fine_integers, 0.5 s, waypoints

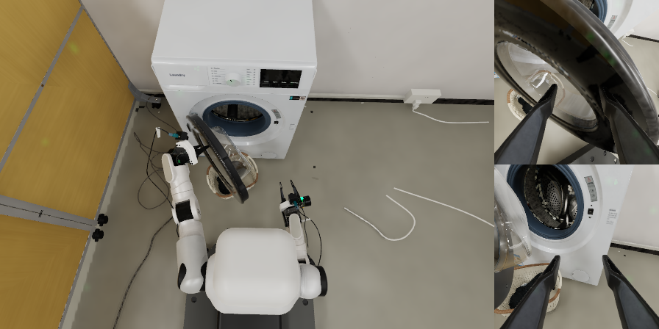R 353 -140 524, 97 24 -6, 25 -97 7, 41. L 444 205 670, 67 -51 -53, -24 -83 50, 41. Camera 61 9 1528, 35 2 -94, 5 -100 0
35295,-14009,52446,-21764,-3468,-20666,4120,44433,20481,67016,23366,-224,10278,4064

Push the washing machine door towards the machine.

35295,-14009,52446,-21764,-3468,-20666,4120,44493,19585,66954,23281,-597,10274,4120
